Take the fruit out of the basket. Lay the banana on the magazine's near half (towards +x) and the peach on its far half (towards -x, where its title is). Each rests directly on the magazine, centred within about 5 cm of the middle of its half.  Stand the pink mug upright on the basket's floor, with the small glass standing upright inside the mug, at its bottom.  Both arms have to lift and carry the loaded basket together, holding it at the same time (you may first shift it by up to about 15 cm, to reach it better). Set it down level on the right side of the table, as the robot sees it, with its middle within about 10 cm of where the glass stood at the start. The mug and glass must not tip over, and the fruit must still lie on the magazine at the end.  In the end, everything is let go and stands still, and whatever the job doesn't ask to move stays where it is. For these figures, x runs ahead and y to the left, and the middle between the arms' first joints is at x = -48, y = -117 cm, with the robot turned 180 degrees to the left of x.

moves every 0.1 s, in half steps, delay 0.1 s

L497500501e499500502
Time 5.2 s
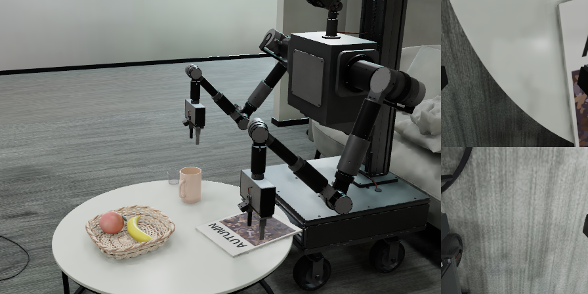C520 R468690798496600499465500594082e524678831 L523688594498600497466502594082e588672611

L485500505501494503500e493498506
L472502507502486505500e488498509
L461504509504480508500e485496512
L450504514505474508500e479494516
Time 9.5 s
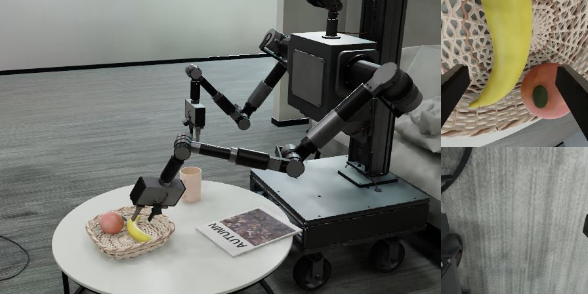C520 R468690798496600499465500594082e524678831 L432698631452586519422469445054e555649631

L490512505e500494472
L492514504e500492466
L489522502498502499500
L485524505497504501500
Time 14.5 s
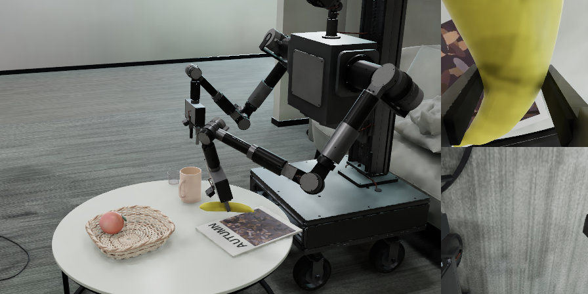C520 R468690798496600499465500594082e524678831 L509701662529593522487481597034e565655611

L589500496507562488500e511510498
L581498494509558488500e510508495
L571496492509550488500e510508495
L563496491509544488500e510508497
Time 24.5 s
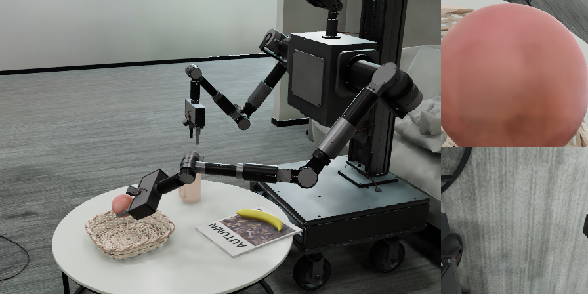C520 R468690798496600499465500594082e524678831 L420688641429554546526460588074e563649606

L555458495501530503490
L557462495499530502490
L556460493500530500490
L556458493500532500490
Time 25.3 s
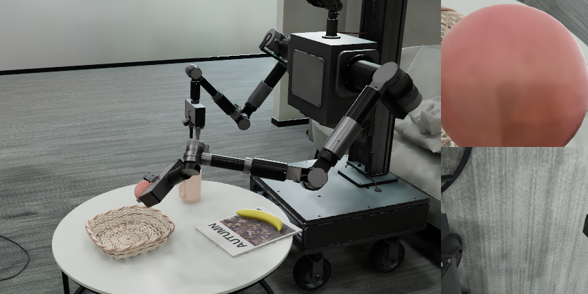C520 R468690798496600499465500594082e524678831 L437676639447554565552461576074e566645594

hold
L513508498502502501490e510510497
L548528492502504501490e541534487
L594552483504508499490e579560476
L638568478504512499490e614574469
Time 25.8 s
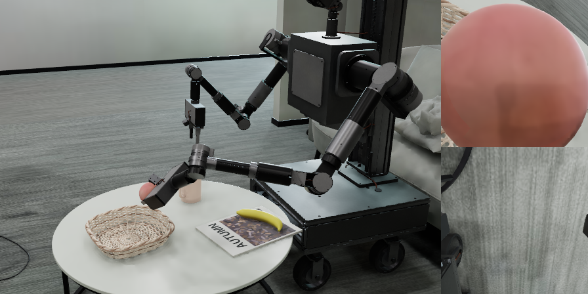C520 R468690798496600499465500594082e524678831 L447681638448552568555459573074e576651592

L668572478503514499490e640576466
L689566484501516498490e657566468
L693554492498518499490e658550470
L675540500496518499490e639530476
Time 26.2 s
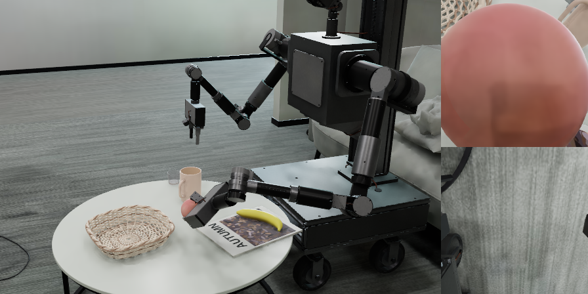C520 R468690798496600499465500594082e524678831 L485693635457551575564459565074e603663586

L641526505496514499490e611516483
L587516506498508499490e567506491
L535506502e527502495
L506502500
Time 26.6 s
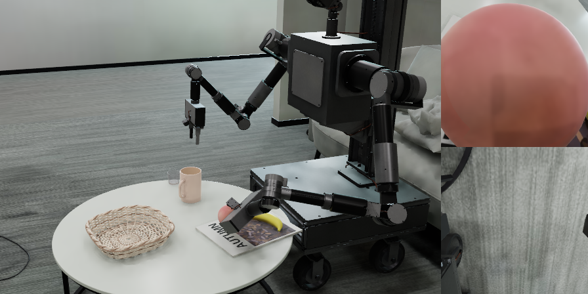C520 R468690798496600499465500594082e524678831 L505697637464553577568459561074e620667583

hold
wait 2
L500512500
L500524500
L501528498498502499490
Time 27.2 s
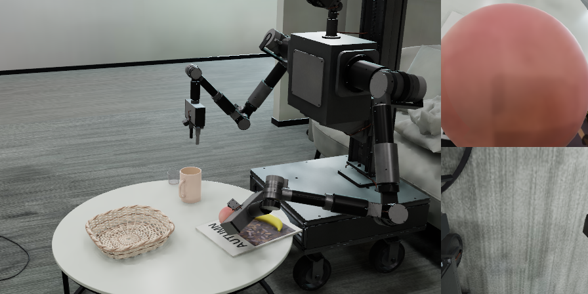C520 R468690798496600499465500594082e524678831 L505699636463553576569460561074e621667583

L500520500
L499514502
L502512501
L502508501
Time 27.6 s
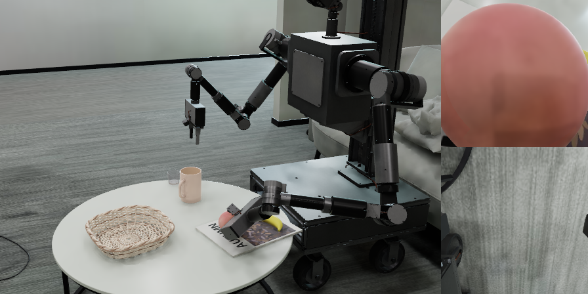C520 R468690798496600499465500594082e524678831 L505702636464554576569460560074e621667584

L500508500
L500506500
L500504500500500500514
L500502500500500500509
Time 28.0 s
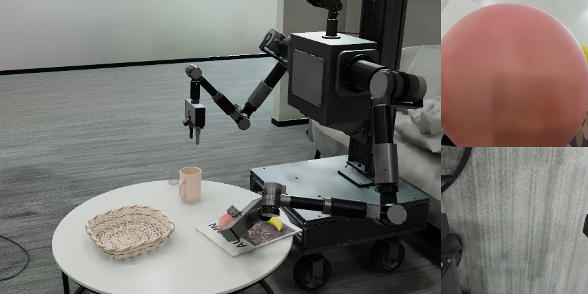C520 R468690798496600499465500594082e524678831 L505704636464554576569460561079e621668584

hold
hold
hold
hold
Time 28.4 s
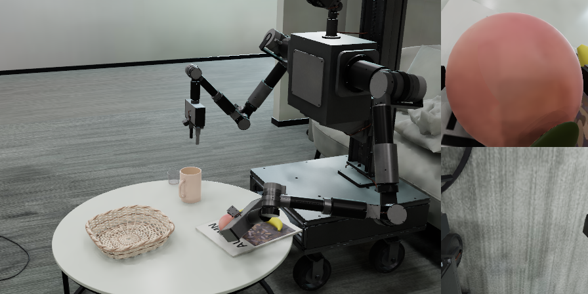C520 R468690798496600499465500594082e524678831 L505704636464554576569460561082e621667584

L498478489
L496458475
L491438471
L490426475496500501500
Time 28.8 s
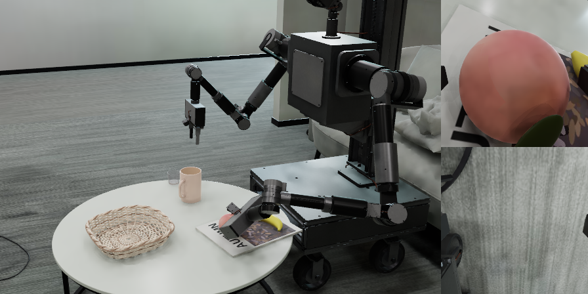C520 R468690798496600499465500594082e524678831 L504697633464553577569460560082e619665581

L482430515483502500500
L476442555474504501500
L489464543485506501500
L498488512
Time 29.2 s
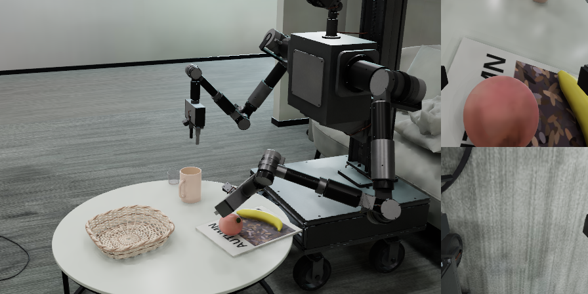C520 R468690798496600499465500594082e524678831 L501684639466562570570467563082e613661578

hold
hold
hold
R492502486e495498490
R470508453497502497500e480492463
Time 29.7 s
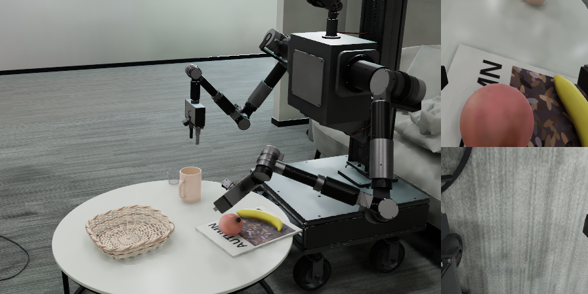C520 R467690797496600499465499594082e522677828 L501684638466562570570467563082e612661578

R446514410494504493500e463482431
R434514372496502494500e452470406
R433510352e448460392
R439504348501498498500e451452390
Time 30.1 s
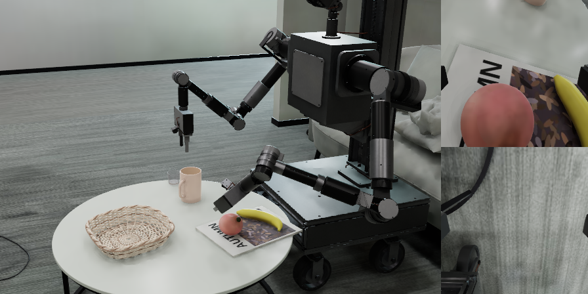C520 R454694773500600497468503595082e515672813 L501684638466562570570467563082e612661578

R452498363505496498500e457448401
R468496390506496500500e468454420
R481494429e484470451
R493496472e494488481
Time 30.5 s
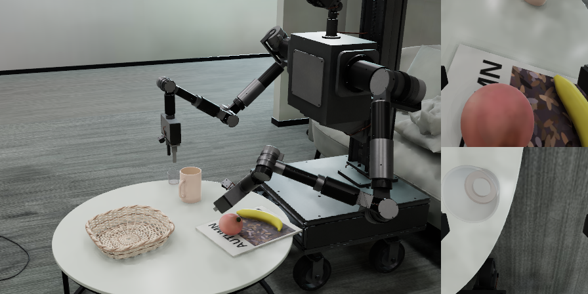C520 R446693750500600500466500594082e508664797 L501684638466562570570467563082e612661578

R499498496
hold
hold
hold
R501512496500500500460
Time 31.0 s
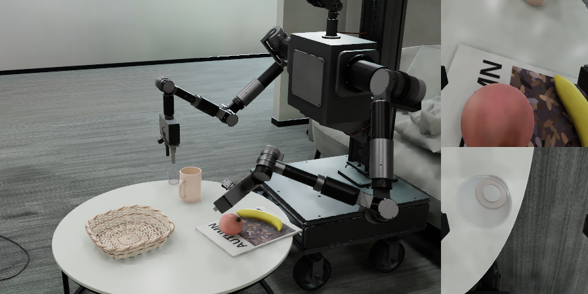C520 R446693750500600500466500594082e508663796 L501684638466562570570467563082e612661578

R503524497500498500460
R505528498500498500466
R505528498502500501477
R505528498502500501492
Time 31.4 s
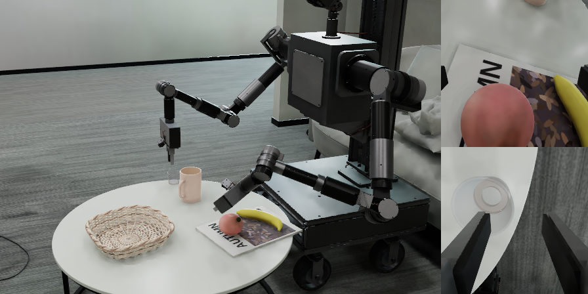C520 R447698749499600500465499594026e509665796 L501684638466562570570467563082e612661578

R505524498
R503524499
R503528499
R503524499
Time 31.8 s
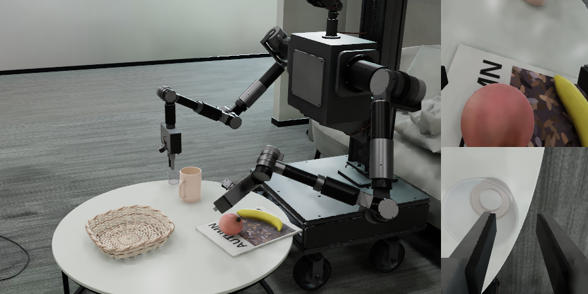C520 R447704749499600500465499594024e511666797 L501684638466562570570467563082e612661578

R502514501
R500510500
R500510500
R500510500
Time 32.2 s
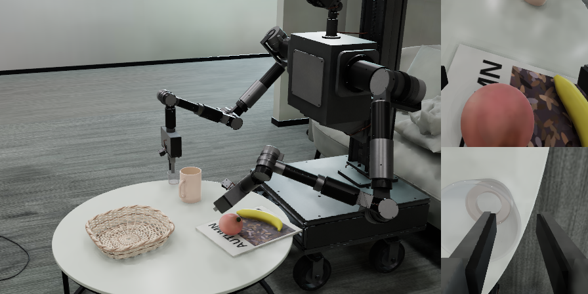C520 R447706748499600500465499594024e512667797 L501684638466562570570467563082e612661578

R502506501501500498477
R502500501501500498477
hold
hold
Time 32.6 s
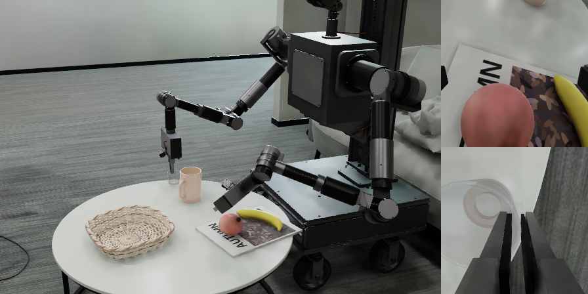C520 R447707749500600501465499594005e512667797 L501684638466562570570467563082e612661578

hold
R500478500
R500454500
R498432499
R496420499
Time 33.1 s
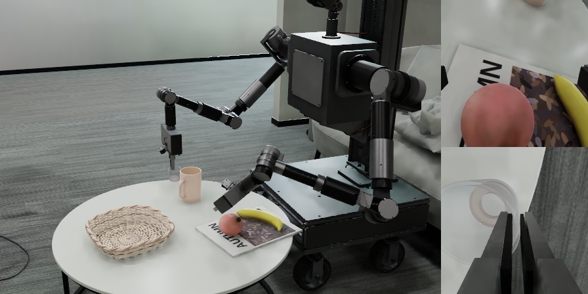C520 R448699749501600502465499594004e510665795 L501684638466562570570467563082e612661578

R500414489
R508412479
R518428457
R528440436
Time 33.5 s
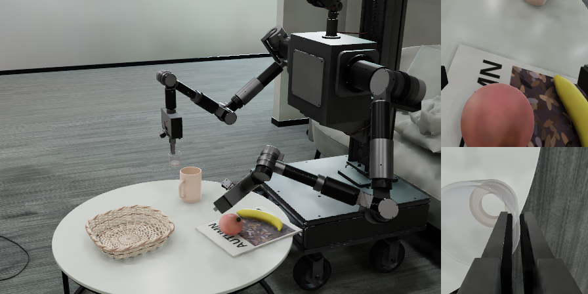C520 R450682744500600501466499594004e506658789 L501684638466562570570467563082e612661578

R534446431
R534448431
R520468458
R505490487
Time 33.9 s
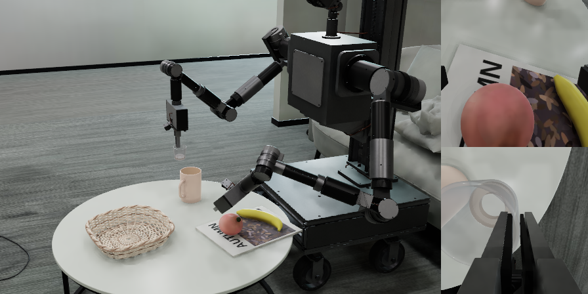C520 R456672731499600501465499594004e505653780 L501684638466562570570467563082e612661578

hold
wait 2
R520500456e508492479
R559498379e521474442
R571496370e525470437
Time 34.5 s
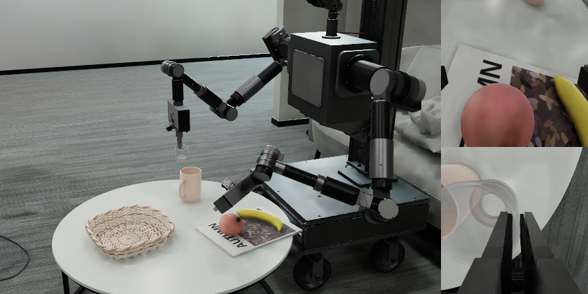C520 R461672720500600501466499594004e507651776 L501684638466562570570467563082e612661578

R539494433e514484467
R507498486
hold
hold
